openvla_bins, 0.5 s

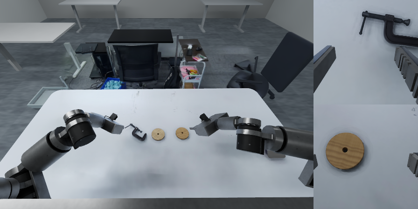R 218 109 722, -32 17 93, 84 -40 36, 77. L -207 114 722, 23 25 94, 89 34 -31, 51. Base. Camera 735, 0 -68 -74

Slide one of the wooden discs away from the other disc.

done
